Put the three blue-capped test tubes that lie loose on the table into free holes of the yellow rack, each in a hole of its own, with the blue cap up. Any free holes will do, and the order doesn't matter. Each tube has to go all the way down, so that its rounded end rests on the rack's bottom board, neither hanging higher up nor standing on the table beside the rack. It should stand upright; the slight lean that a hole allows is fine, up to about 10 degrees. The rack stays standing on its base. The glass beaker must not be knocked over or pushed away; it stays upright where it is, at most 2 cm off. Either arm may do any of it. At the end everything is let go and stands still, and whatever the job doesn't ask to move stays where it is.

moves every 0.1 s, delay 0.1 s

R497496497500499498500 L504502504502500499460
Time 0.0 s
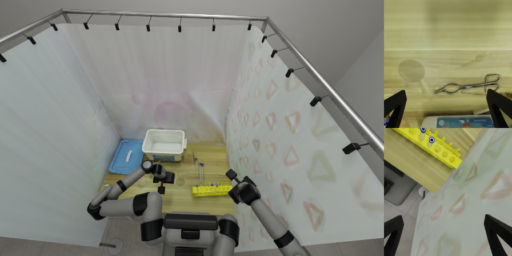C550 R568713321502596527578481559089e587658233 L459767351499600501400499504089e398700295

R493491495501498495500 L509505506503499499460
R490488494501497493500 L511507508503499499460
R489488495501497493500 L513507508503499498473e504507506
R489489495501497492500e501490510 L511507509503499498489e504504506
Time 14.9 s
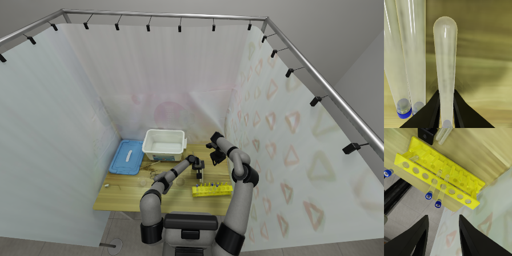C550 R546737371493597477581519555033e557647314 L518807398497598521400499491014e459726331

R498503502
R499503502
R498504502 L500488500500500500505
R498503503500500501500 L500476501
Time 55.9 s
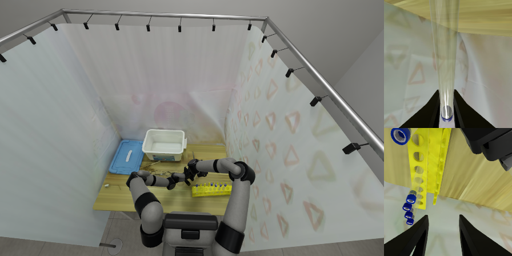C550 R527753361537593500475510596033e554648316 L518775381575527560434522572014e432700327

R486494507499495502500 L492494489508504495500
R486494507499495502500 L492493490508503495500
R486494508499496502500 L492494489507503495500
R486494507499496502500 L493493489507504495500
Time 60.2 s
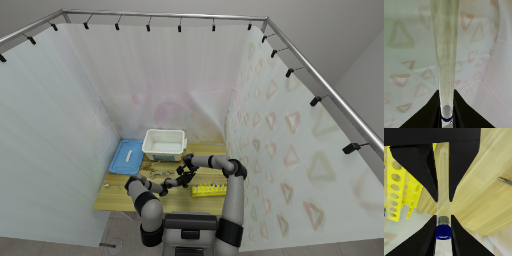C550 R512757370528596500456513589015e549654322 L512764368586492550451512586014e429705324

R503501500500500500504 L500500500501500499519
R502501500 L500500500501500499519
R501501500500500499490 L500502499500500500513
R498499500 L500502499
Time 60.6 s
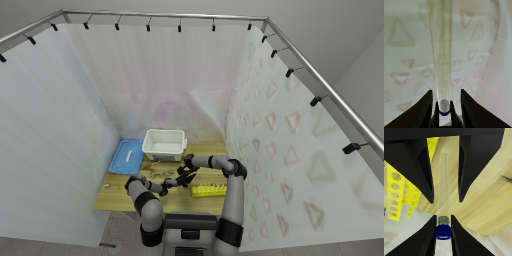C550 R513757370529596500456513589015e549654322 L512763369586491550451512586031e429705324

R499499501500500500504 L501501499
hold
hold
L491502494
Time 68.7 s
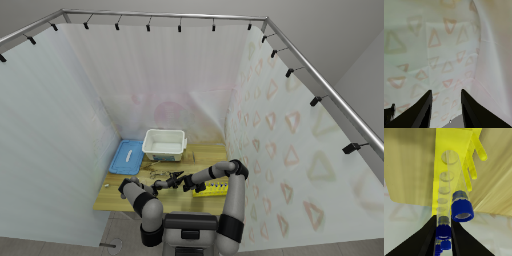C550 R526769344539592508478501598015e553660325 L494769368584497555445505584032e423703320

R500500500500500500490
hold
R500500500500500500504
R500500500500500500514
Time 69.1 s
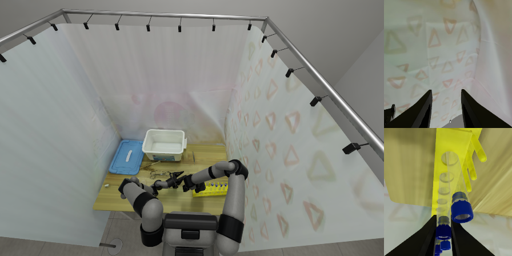C550 R525769344539592508478501598015e553660325 L494769368584497555445505584032e423703320

R501500500500500500513
R500500500500500500509
hold
hold
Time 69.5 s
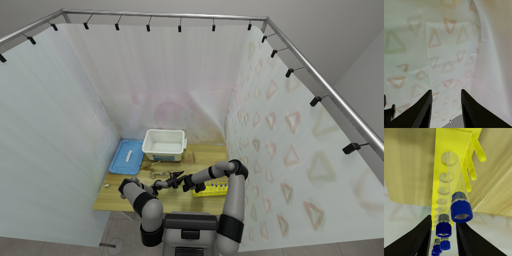C550 R525769344539592508478501598026e553659324 L494769368584497555445505584032e423703320

hold
R500487500
R500474500
R498457499
R494447501
R495464503
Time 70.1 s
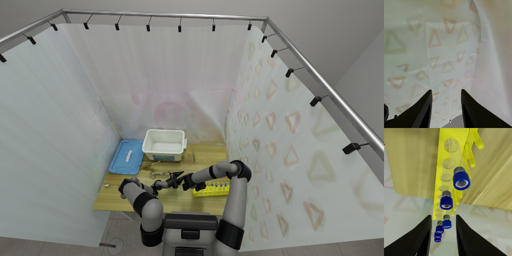C550 R525758343540592507478502598026e552651319 L494769368584497555445505584032e423703320

R498486503
R501501497
R500502497
R500502497
R500502497
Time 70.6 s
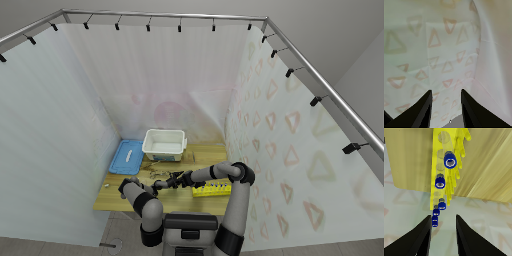C550 R524750345539591510478499597026e552645314 L494769368584497555445505584032e423703320

R500501498
hold
hold
hold
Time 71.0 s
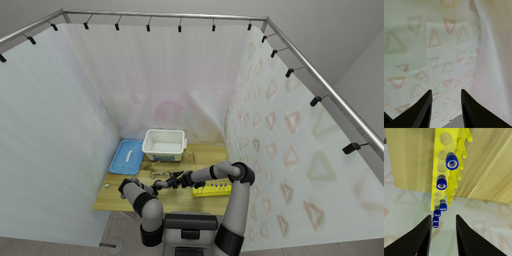C550 R523751345539592510478499597026e552645314 L494769368584497555445505584032e423703320

hold
hold
hold
hold
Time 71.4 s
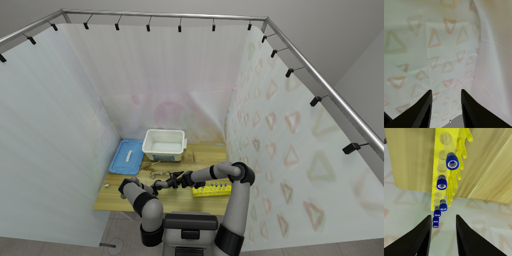C550 R524751345539592509478500597026e552645314 L494769368584497555445505584032e423703320

hold
hold
hold
hold
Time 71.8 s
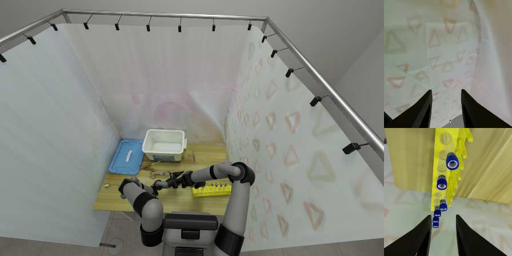C550 R524751345539592509478500597026e552645314 L494769368584497555445505584032e423703320

hold
hold
hold
hold
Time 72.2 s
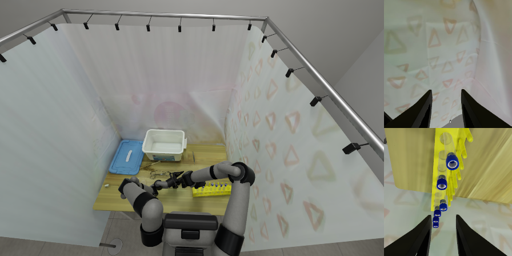C550 R524751345539592509478500597026e552645314 L494769368584497555445505584032e423703320

done
